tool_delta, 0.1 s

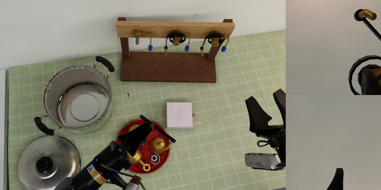R 250 543 183, -51 -29 81, 31 -94 -15, 74. L 6 623 139, 75 -18 64, 5 98 21, 20. Camera 987, 0 94 34, 100 0 0

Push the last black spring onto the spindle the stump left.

R492507496499495502501 L487502504506495474480
